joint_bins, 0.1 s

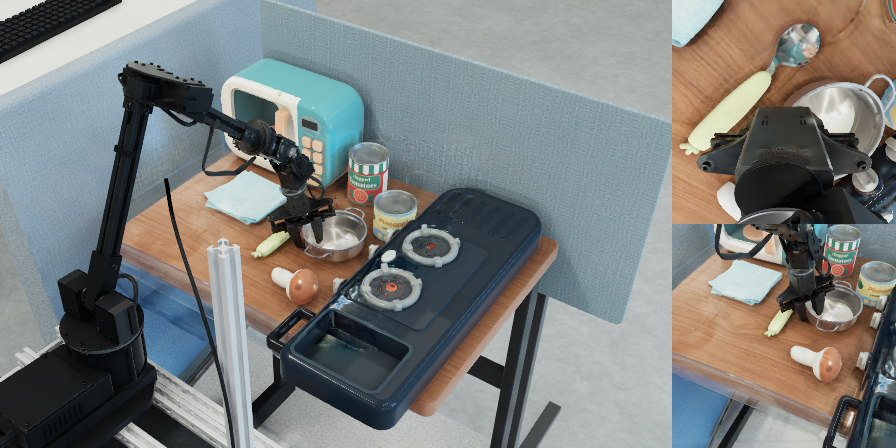R joints 0 25 16 -8 38 -44, 371 -16 16, 16 -13 -98, 75 -63 21, 24. Camera -431 -683 841, 63 48 -61, 61 -79 1

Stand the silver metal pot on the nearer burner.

128 129 127 128 128 129 0
